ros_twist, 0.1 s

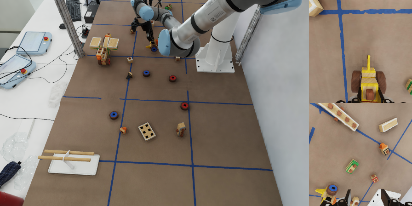R 425 -278 230, -41 18 -89, -84 -46 29, 65. L 447 -76 91, -33 2 -94, -1 -100 -2, 31. Camera 385 1124 1007, 2 -57 -82, -100 -4 0

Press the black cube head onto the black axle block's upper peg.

right_twist: {linear: {x: 0.000, y: 0.000, z: 0.000}, angular: {x: 0.00, y: 0.00, z: 0.00}}
right_gripper: {position: 0.066}
left_twist: {linear: {x: -0.004, y: -0.005, z: -0.001}, angular: {x: 0.00, y: 0.00, z: 0.00}}
left_gripper: {position: 0.000}
